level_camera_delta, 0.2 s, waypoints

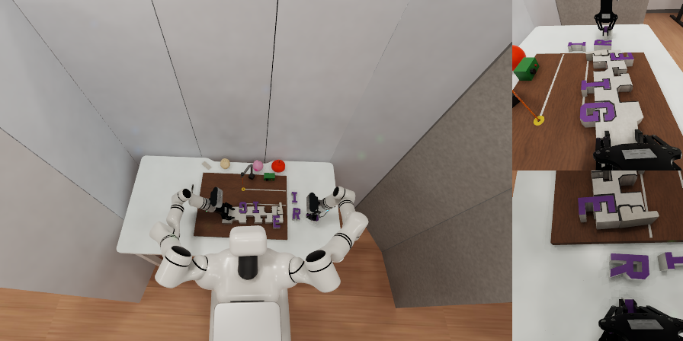R 305 1419 486, -27 96 2, 7 0 100, 12. L -113 1395 490, 66 75 2, 2 1 -100, 44. Camera 1452, 1 88 48, 100 -1 0

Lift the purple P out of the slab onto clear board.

R496508500499498500488 L495506498499500502499
